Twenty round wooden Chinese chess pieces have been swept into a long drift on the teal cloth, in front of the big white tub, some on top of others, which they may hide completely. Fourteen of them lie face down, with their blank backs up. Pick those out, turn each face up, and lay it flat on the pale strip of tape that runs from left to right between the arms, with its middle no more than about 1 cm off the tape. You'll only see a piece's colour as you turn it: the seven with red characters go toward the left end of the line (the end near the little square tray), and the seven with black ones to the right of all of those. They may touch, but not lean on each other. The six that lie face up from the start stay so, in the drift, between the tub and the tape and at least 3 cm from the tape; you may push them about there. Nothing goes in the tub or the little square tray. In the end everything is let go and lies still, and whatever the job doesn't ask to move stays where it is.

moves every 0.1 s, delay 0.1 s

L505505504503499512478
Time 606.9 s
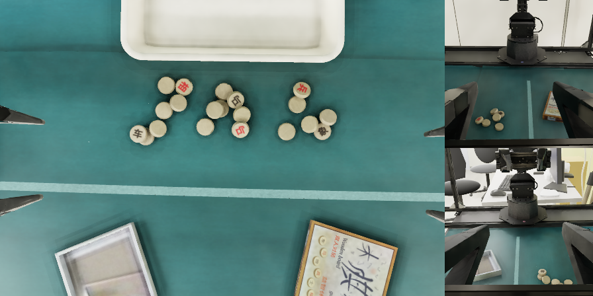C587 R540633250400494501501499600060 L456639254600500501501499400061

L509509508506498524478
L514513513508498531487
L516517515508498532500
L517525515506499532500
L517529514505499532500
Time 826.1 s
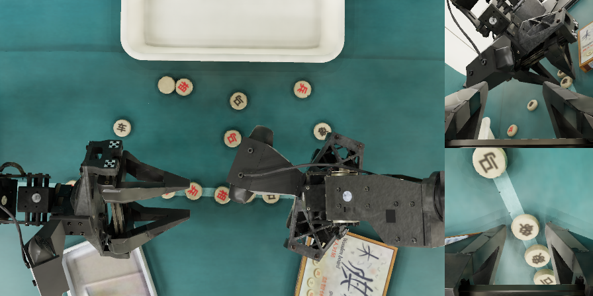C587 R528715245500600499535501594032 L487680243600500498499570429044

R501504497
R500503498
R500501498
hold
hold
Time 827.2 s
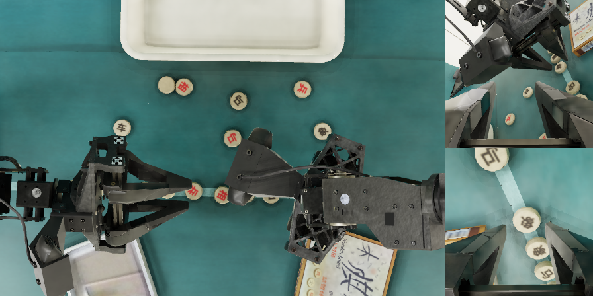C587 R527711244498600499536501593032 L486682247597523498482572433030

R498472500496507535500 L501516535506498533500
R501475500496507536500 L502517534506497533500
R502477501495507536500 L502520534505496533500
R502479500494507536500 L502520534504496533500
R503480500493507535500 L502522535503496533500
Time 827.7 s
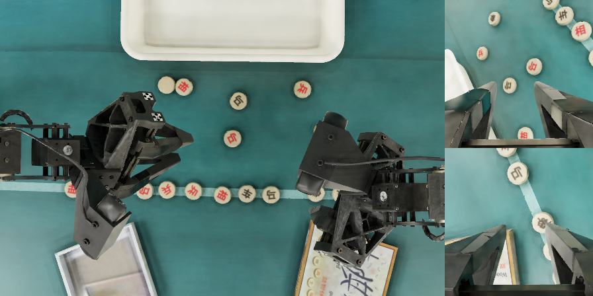C587 R526699243446584495538529588032 L485691261573568506449560439030

R502479500493506535500 L502526533500497533500
R503480500492504535500 L501527530500496533500
R504480499493501536500 L501526529503495533500
R505479500492502536500 L501525527505497533500
R506481501491502535500 L501524525505498532500
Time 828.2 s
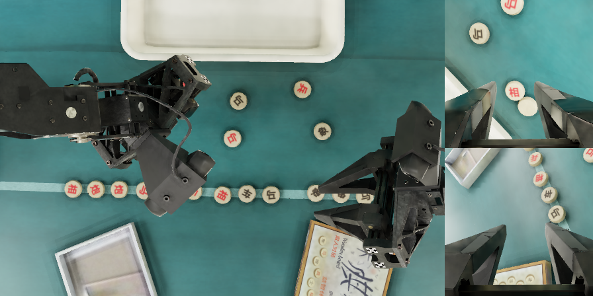C587 R525688242409541492519557580032 L484703273529595512428530438030

R506481502490502534500 L499521521503499527500
R507481503490502534500 L500517517502499520500
R507489503494502521500 L501511514501499511500
R507497504498501509500 L502507511501499504500
R506503503 L503503508
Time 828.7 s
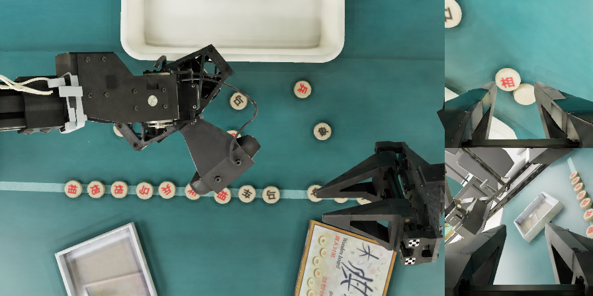C587 R524680242400500492494570571032 L483711278501599515423511437030

R506505503 L503502506
R507506503 L505500505
R506506504 L504499505
R504503503 L504499505
R503503502 L504500504
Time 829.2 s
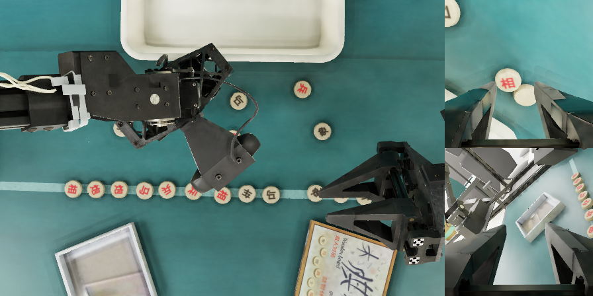C587 R526681242400500492494570571032 L483712279501599515423511437030

R502501501 L503499504
L502500502
hold
hold
hold
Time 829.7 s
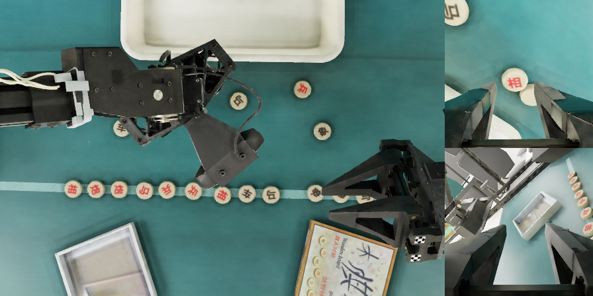C587 R526681243400501492495570572032 L484711280502599515424511436030

hold
L499504501500498501500
L500506502500497500500
L500508502500496500500
L500507502500496500500
L500508502
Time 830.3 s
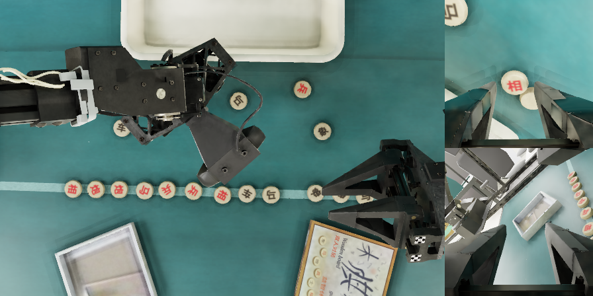C587 R526681243400501492495570572032 L483714280500599515425510434030

L501507501
L500507501
L499505500
hold
L499502500
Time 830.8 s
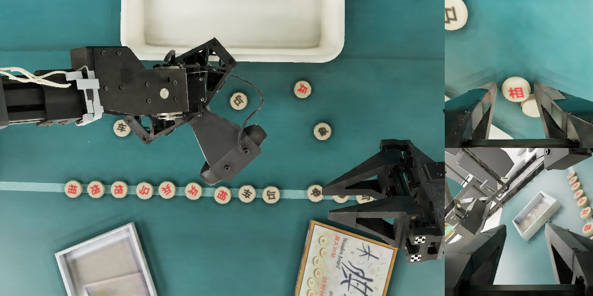C587 R526681243400501492495570572032 L484716281501599515426511434030

L499502500
L499502500
L499502500
L499502500
L499502500
hold
L499502500
L499503500
L499502499
L499502500
L499502500
L499502500499499500481
L499502500499499500481
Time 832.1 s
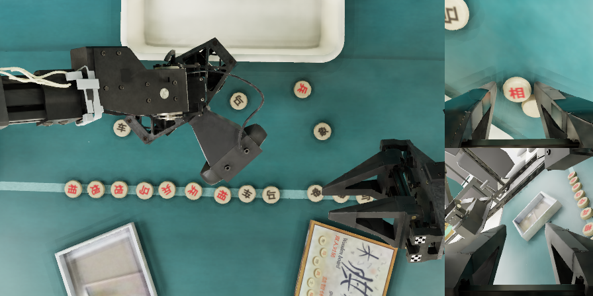C587 R526681243400501492495570572032 L484716281501599515426511434022

L499501501500499500489
L498501500500500501491
L498502500500500500491
L499501500500500500491
L498490498
L498479497
L502472493495501500490
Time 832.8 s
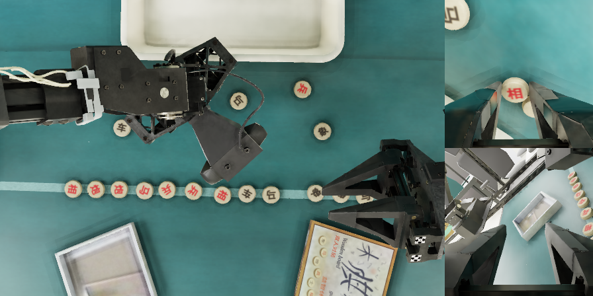C587 R526681243400501492495570572032 L483715281499599515426509433021

L509468490490503499490
L512478490489503498490
L511490492490502498490
L508497494494502498490
L506501496497501498490
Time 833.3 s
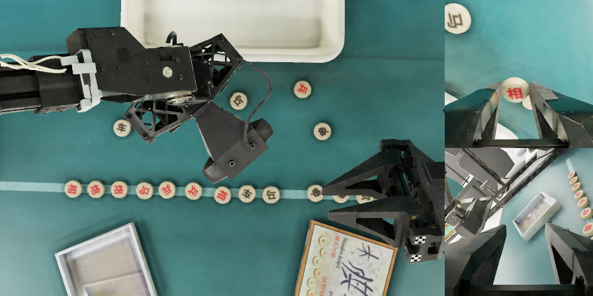C587 R526681243400501492495570572032 L485709278499600502424501435021

L504505497
L503508498
L501506499
L500502499
L499504498
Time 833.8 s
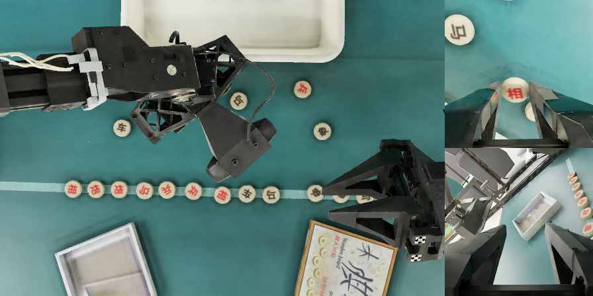C587 R526681243400501492495570572032 L487712277501600501424502435021

L499507498
L498509498
L498508498
L497508497
L497506497
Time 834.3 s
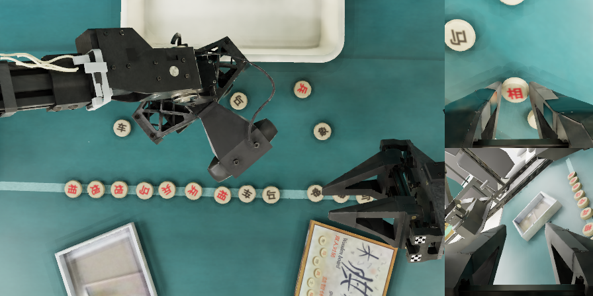C587 R526681243400501492495570572032 L487715278501600502424502435021

L496504497500501501514
L497502497500501501511
L497502497500501501507
L497501498
L497500497
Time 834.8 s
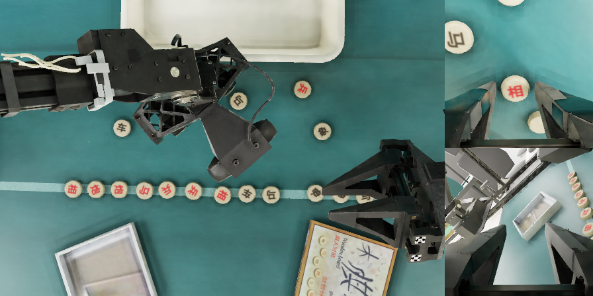C587 R526681243400501492495570572032 L487715278501600502424502435031

L498501498
L498500497
hold
hold
L501498499
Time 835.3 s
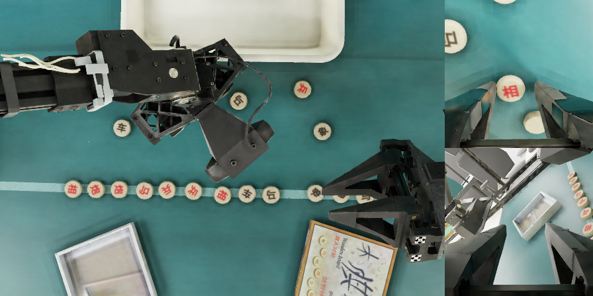C587 R526681243400501492495570572032 L486716277500600501424501435031

L502498499
L502498499
L502498499
hold
L502498499
hold
hold
hold
L501498500
hold
L501498500
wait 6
L500488500
L501475501
L493472505500518500500
L486474510500536499500
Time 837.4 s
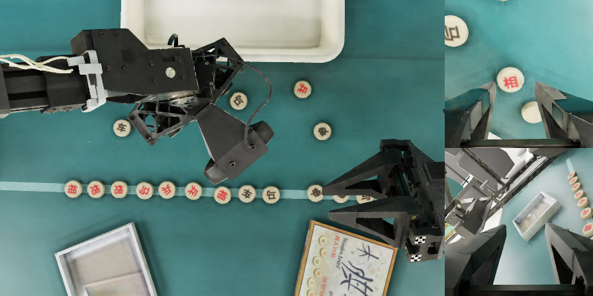C587 R526681243400501492495570572032 L486710277501600502418501442031

L479492513500540500500
L473509517500536501500
L478517514500527501500
L483518509500519501500
L489514504500510501500
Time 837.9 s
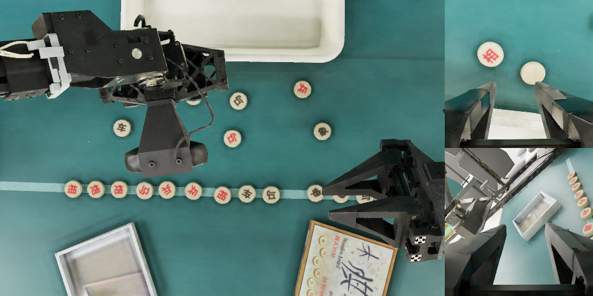C587 R526681243400501492495569572032 L479709281503600502400503495031

L491512503500503502500
L493509503
L492508504
L492508503
L493507503
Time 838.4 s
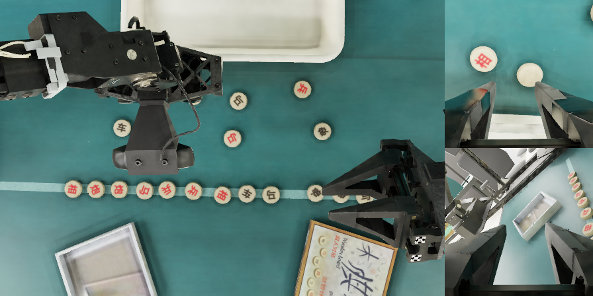C587 R526681243400501492495569572032 L479710281504600503400504498031

L493507503
L493506503
L493507502
L496506501
L498504501
L498504499
L499502499
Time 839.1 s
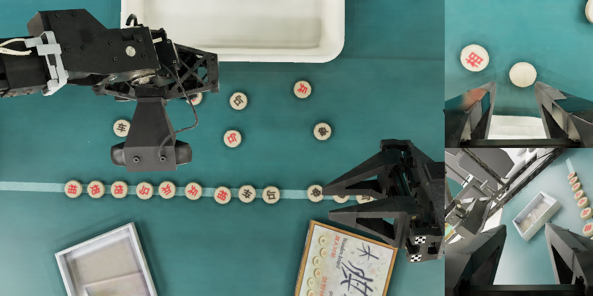C587 R526681243400501492495569572032 L477712282502600502400502497031

hold
hold
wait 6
L498501498499501501508
L494502496499500501508
L496501497500500501505
